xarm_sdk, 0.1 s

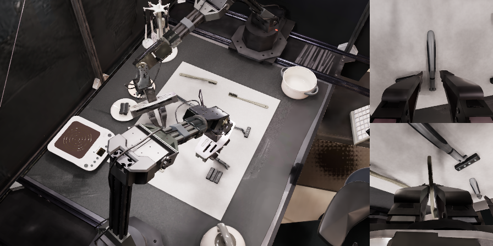R 103 97 57, -48 33 -81, -63 -78 5, 3. L -72 80 36, -1 -5 -100, -19 -98 5, 26. Camera -244 589 989, 27 -49 -83, -88 -48 0
right.set_servo_cartesian([103.4, 96.9, 57.2, 176.2, 35.6, -41.1])
right.set_gripper_position(52)
left.set_servo_cartesian([-72.0, 80.3, 36.2, 176.9, -0.1, -10.9])
left.set_gripper_position(398)

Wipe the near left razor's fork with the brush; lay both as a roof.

right.set_servo_cartesian([107.7, 97.5, 54.4, 176.0, 35.6, -41.5])
right.set_gripper_position(0)
left.set_servo_cartesian([-71.9, 79.4, 28.2, 177.8, 0.1, -10.9])
left.set_gripper_position(411)
